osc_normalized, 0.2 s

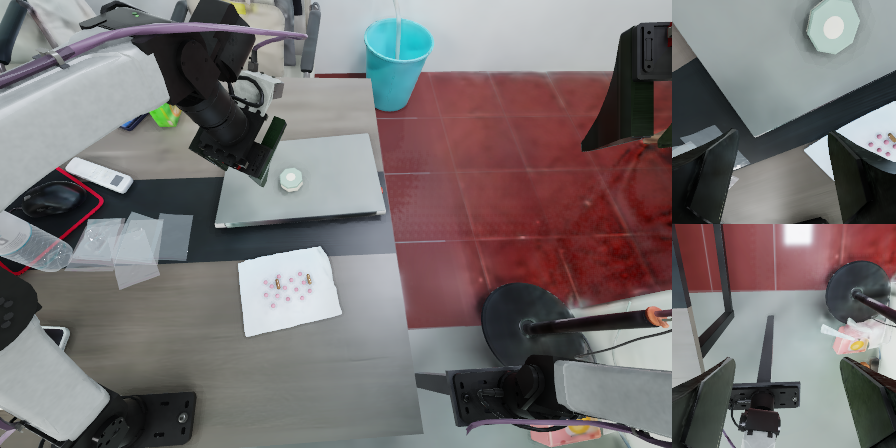R 278 -363 305, 46 -3 -89, -1 -100 2, 87. L 377 130 128, 26 -14 -96, -48 -88 0, 74. Camera 59 -2 564, 43 -5 -90, -6 -100 3

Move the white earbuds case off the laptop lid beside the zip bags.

[0.000, 0.000, 0.000, 0.000, 0.000, 0.000, -1.00, 0.048, -0.102, -0.084, 0.008, 0.019, -0.058, -0.71]
